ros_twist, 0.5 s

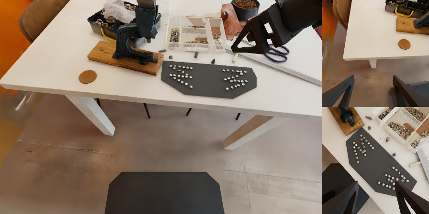R 514 -172 172, 41 34 -84, 64 -77 0, 60. L 409 450 179, 73 -13 -67, -17 -99 1, 64. Base. Camera 218 23 383, 50 0 -87, 0 -100 0

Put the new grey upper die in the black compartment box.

right_twist: {linear: {x: 0.000, y: 0.000, z: 0.000}, angular: {x: 0.00, y: 0.00, z: 0.00}}
right_gripper: {position: 0.060}
left_twist: {linear: {x: 0.000, y: 0.000, z: 0.000}, angular: {x: 0.00, y: 0.00, z: 0.00}}
left_gripper: {position: 0.064}
cmd_vel: {linear: {x: 0.049, y: -0.012}, angular: {z: 0.009}}
